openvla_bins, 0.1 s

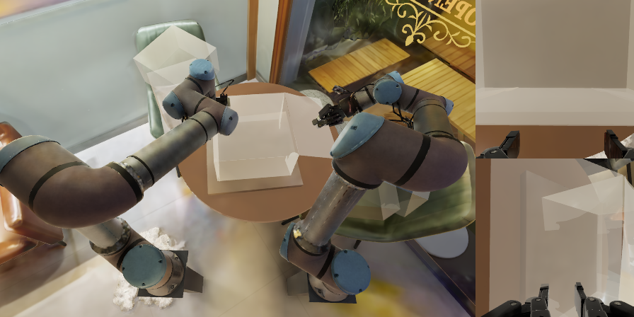R 332 -147 1039, -73 40 55, -68 -32 -66, 30. L -123 -114 1012, -5 50 86, 8 86 -50, 88. Camera 1015, -2 -50 -87

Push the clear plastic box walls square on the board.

120 134 136 128 131 126 86 128 128 128 128 128 128 255
